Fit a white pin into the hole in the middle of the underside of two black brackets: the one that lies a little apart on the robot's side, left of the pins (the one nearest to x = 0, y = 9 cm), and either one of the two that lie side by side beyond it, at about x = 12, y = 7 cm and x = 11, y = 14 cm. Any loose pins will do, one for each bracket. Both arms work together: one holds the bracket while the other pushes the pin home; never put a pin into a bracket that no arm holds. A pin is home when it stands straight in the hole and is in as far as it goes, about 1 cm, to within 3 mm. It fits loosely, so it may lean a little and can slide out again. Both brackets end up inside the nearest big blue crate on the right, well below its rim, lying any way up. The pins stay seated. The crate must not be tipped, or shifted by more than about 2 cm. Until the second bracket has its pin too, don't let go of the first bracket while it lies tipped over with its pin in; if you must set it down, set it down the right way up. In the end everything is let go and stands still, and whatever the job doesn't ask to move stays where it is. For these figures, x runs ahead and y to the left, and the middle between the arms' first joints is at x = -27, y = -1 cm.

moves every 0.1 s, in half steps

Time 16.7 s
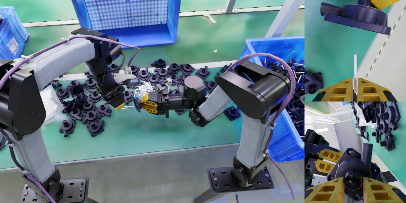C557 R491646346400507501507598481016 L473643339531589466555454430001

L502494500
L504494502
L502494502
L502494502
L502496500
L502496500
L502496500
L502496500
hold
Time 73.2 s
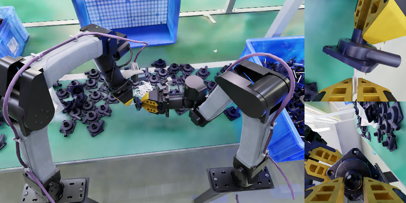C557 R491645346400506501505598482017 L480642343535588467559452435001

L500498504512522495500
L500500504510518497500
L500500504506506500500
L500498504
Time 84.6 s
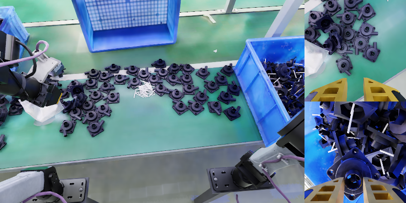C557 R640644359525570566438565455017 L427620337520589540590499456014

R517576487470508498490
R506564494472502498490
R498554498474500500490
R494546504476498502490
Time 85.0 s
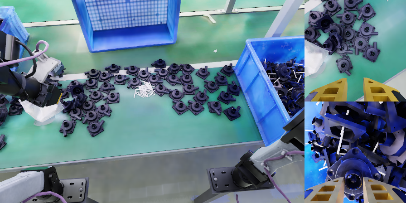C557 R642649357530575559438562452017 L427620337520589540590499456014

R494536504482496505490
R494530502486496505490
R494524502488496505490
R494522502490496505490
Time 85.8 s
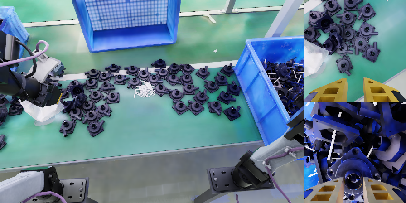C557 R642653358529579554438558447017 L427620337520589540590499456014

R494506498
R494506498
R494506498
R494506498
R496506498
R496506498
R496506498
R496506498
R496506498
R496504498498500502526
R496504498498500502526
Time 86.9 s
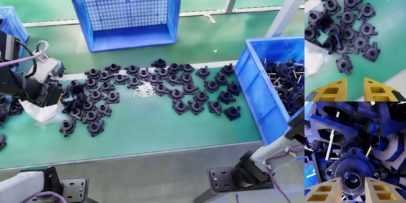C557 R641654357527581553437556446031 L427620337520589540590499456014

R498504500500500500520
R504494502
R506494504
R506494504
R506482498
R507470492
R505448482
R506424472
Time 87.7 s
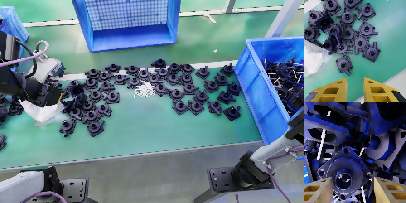C557 R640654356525582551437554444041 L427620337520589540590499456014

R508392464504500494500
R513370459506500494500
R505368454
R495376452
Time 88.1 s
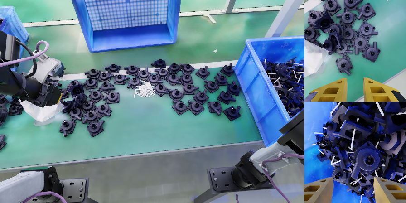C557 R644636351530580552438558447041 L427620337520589540590499456014

R487400455
R483416459500496504500
R482446471
R483464479
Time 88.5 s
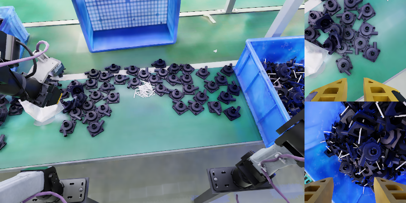C557 R644627347528581551438556445041 L427620337520589540590499456014

R487474485
R491474489
R497470492506500496500
R498470494506500496500
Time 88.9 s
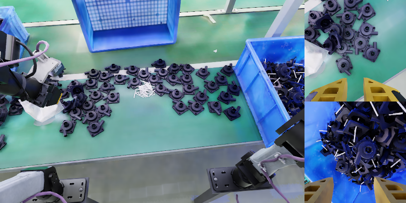C557 R643627346526582550437554444041 L427620337520589540590499456014

R500470494506500494500
R500478498506500496500
R500490500
hold
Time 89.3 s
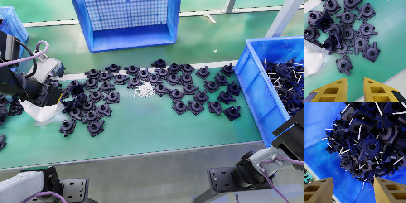C557 R642623346528580553438557446041 L427620337520589540590499456014

hold
hold
hold
hold
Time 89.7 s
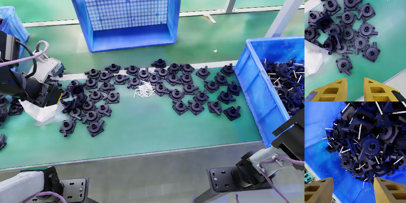C557 R642623346528580553438557446041 L428620337520589540590499456014

hold
hold
hold
hold
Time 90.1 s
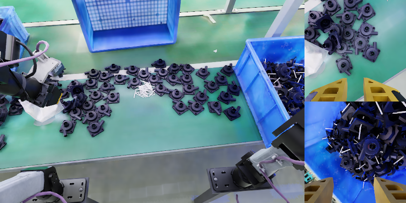C557 R642623346528580553438557446041 L428620337520589540590499456014

hold
hold
hold
hold
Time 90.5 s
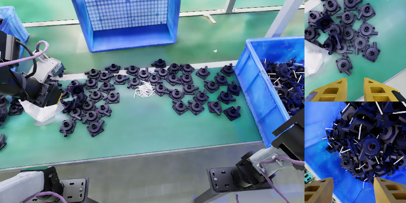C557 R642623346528580553438557446041 L428620337520589540590499456014

done
